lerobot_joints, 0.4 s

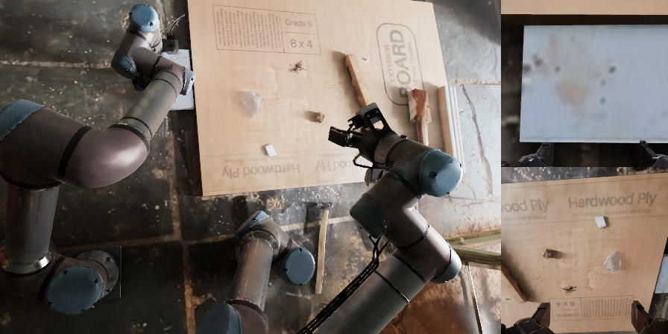R joints 45 -127 110 -95 -71 -40, 374 -368 448, 50 -2 -87, 1 100 -1, 88. L joints 66 -46 81 -127 -94 243, 712 118 6, 0 -7 -100, -100 -6 0, 88. Camera 181 101 1122, 14 -29 -95, -5 -96 28
{"right_j1.pos": 45.0, "right_j2.pos": -126.7, "right_j3.pos": 109.9, "right_j4.pos": -95.2, "right_j5.pos": -70.6, "right_j6.pos": -40.2, "right_grip.pos": 100, "left_j1.pos": 66.2, "left_j2.pos": -45.9, "left_j3.pos": 80.5, "left_j4.pos": -126.6, "left_j5.pos": -94.1, "left_j6.pos": 243.5, "left_grip.pos": 100}

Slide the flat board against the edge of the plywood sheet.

{"right_j1.pos": 45.0, "right_j2.pos": -126.7, "right_j3.pos": 109.9, "right_j4.pos": -95.2, "right_j5.pos": -70.6, "right_j6.pos": -40.2, "right_grip.pos": 100, "left_j1.pos": 65.9, "left_j2.pos": -45.7, "left_j3.pos": 80.0, "left_j4.pos": -126.0, "left_j5.pos": -94.1, "left_j6.pos": 243.7, "left_grip.pos": 100}
